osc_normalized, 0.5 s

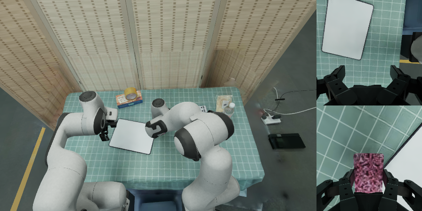R 441 -33 69, -1 -1 -100, -42 91 0, 51. L 322 249 308, -4 -1 -100, -100 -1 4, 85. Camera -107 -43 1251, 53 1 -85, -2 -100 -3

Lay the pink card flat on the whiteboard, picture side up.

[-0.052, 0.361, -0.023, -0.001, 0.000, 0.028, 0.74, 0.000, 0.000, 0.000, 0.000, 0.000, 0.000, -1.00]
